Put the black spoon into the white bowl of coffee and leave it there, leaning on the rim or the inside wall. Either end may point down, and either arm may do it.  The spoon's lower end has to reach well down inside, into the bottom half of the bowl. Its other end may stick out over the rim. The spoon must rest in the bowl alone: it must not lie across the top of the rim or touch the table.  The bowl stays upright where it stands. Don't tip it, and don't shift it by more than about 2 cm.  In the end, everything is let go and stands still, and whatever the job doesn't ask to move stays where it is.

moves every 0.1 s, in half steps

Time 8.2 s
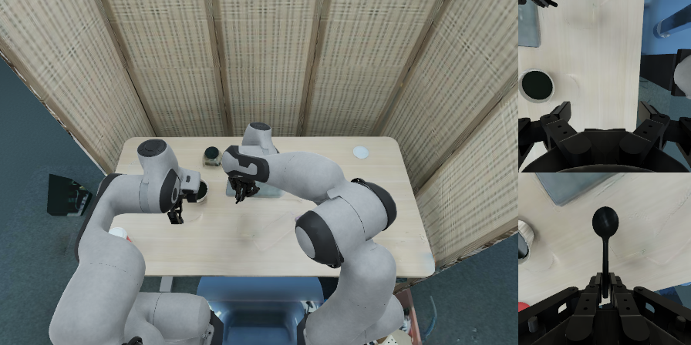C557 R474759388475593472587508451009e540645313 L431727359500600498500498400085e431641242

R432490522489510506491
R432492522489510506491
R432494522489510506491
R433496521489510506491
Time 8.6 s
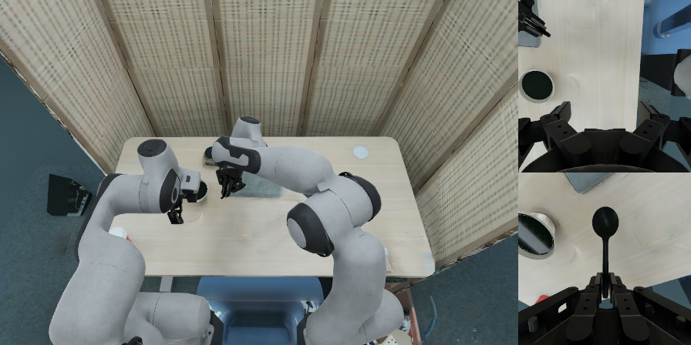C557 R459758392468589466582508444009e536650320 L431727359500600498500498400085e431641242

R432496522489510506491
R431496524489512506491
R431498524489510506491
R432498522490510505491
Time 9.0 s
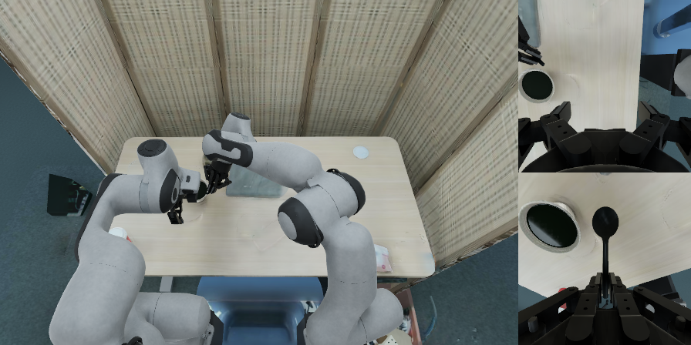C557 R445758396462584462577507437009e532658328 L431727359500600498500498400085e431641242

R435502522490510505491
R439502520491510508491
R449502518489510506491
R457502515489510506491
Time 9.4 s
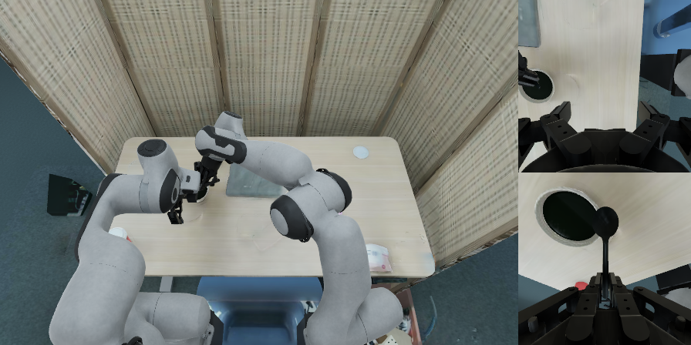C557 R433759400455579459572506431009e528667333 L431727359500600498500498400085e431641242

R465500512489510506491
R469502510491512508491
R476502508489510506491
R479502508491510508491
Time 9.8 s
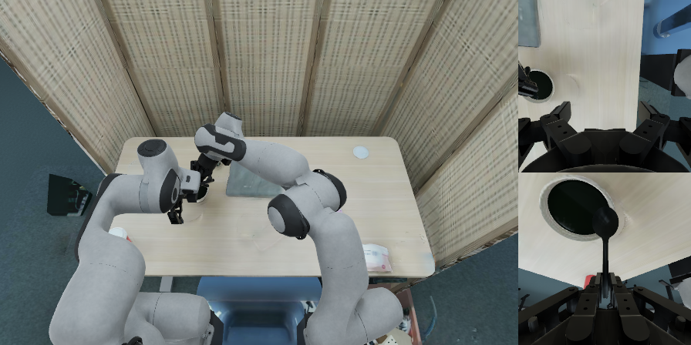C557 R428760401448574457566503425009e526671336 L431727359500600498500498400085e431641242

R486500506495506503491
R490500505495506503491
R486496504495508503491
R488500505493506505491
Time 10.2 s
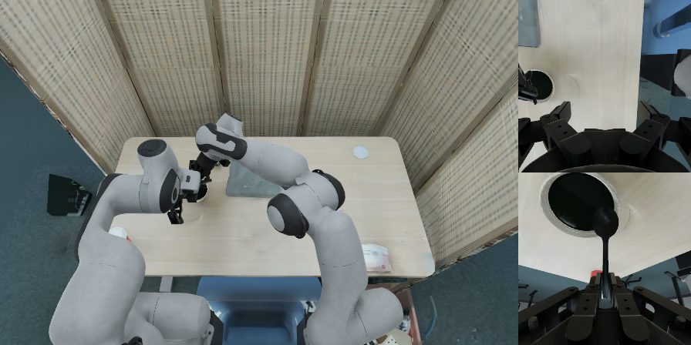C557 R425760402444571456563501422009e526674338 L431727359500600498500498400085e431641242

R489502506493506505491
R486500506493508505491
R486500506493508505491
R492500503
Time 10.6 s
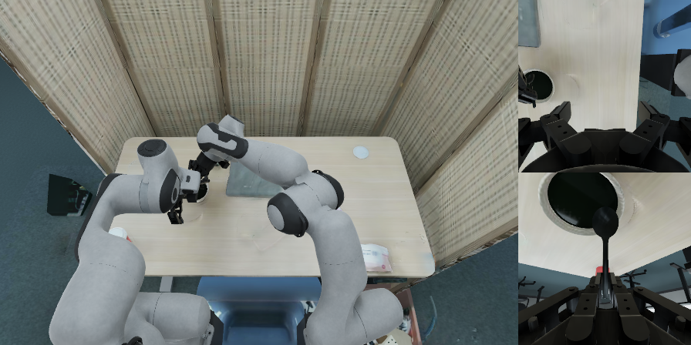C557 R423761403440567456559499419009e526676339 L431727359500600498500498400085e431641242

hold
hold
R500496500
hold
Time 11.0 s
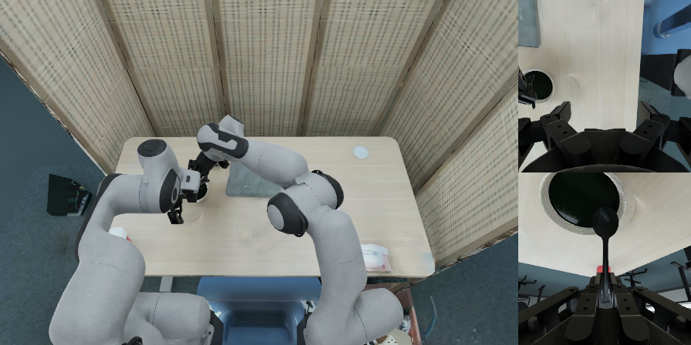C557 R423761403440566456559499419009e526677339 L431727359500600498500498400085e431641242

hold
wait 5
R485512508
R470524516
R461542519
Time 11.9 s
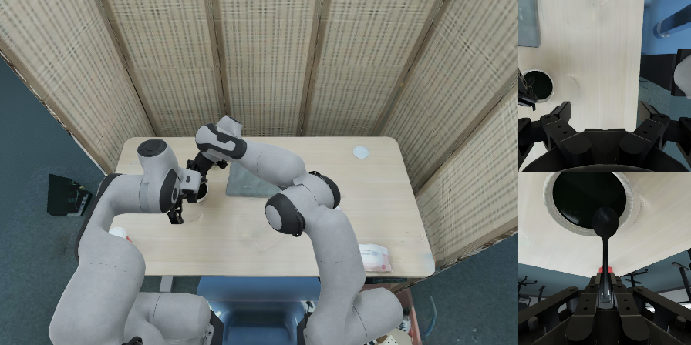C557 R419764404440566456558499419009e524680341 L431727359500600498500498400085e431641242

R468550515
R485544511
R492536509
R495530506
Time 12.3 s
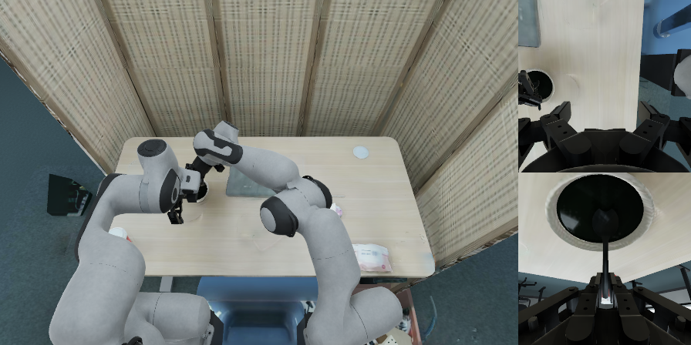C557 R416772406440566456558499419009e521689343 L431727359500600498500498400085e431641242

R495528503
R496524502
R497520503
R497510503
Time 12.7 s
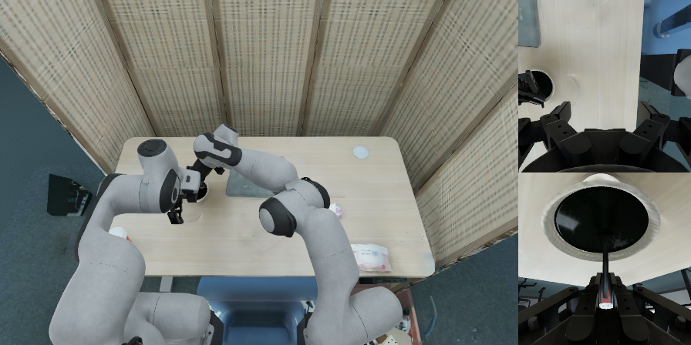C557 R416777406440566456558499419009e521691343 L431727359500600498500498400085e431641242

R497510503
R499514501
R499516501
R496516502
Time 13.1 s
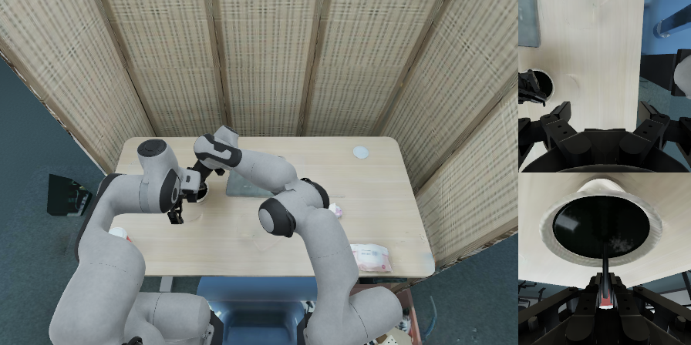C557 R416779406440566456558499419009e520693344 L431727359500600498500498400085e431641242

R496514502
R496512502
R499510501
hold
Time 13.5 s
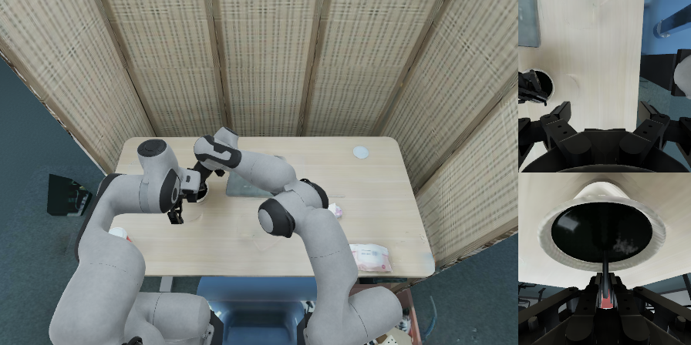C557 R416781406440566456558499419009e520694344 L431727359500600498500498400085e431641242

hold
hold
R499502501503498500525
R499500501501500501525
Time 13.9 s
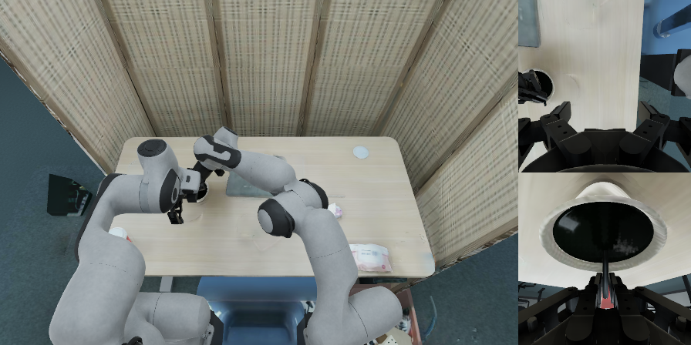C557 R416781406440567456559500419014e520694344 L431727359500600498500498400085e431641242

R499500501500500500524
R501500501500500500516
R507488504500500500507
R513474509
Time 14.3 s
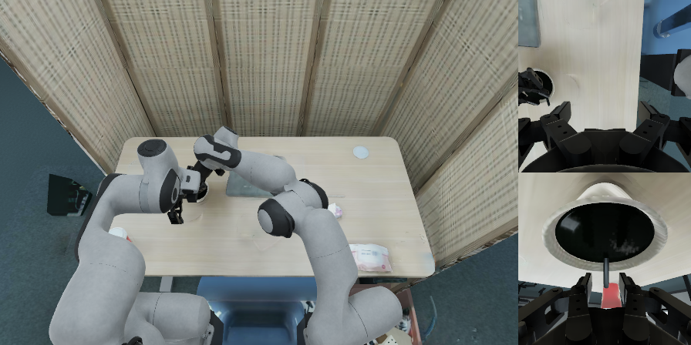C557 R416779407440567456559500419034e520693344 L431727359500600498500498400085e431641242

R519450512
R523436513
R519426509
R516426506
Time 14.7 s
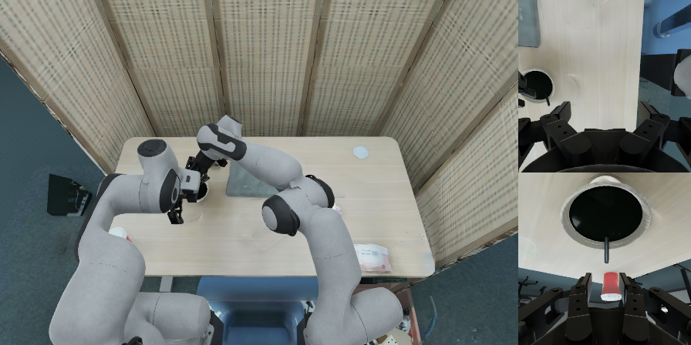C557 R420766410439567456558500419034e523687343 L431727359500600498500498400085e431641242

R510438501
R506448500
R503476497
R501494499
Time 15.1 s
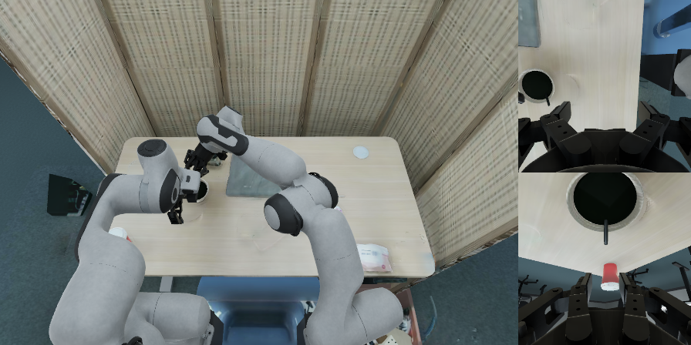C557 R421757410440567456559500419034e524683342 L431727359500600498500498400085e431641242

R501504499
hold
hold
hold
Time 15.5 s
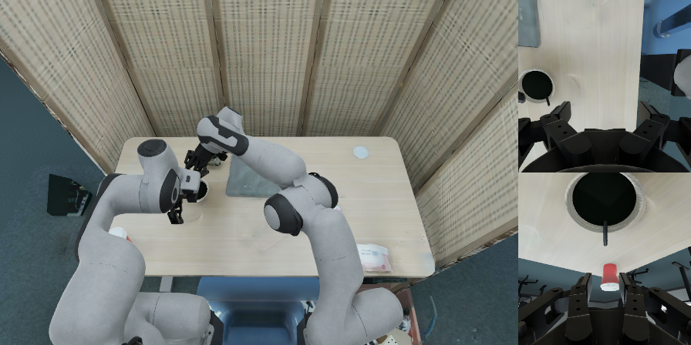C557 R421757410440567456559500419034e524683342 L431727359500600498500498400085e431641242

hold
hold
hold
hold
